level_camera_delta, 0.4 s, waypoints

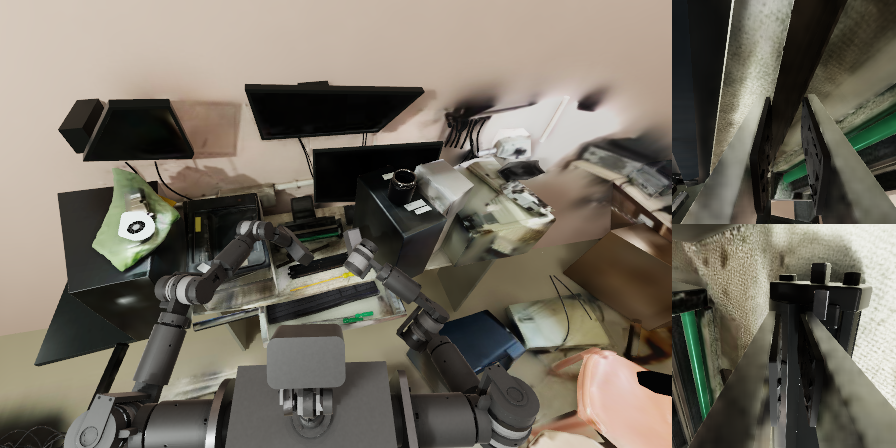R 68 1014 676, -14 86 48, 26 50 -83, 8. L -101 1024 691, 34 88 33, -64 -4 77, 14. Camera 1056, 1 77 63, 100 -1 0

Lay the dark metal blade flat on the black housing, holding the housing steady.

R502503499498501500501 L499468501500499499498
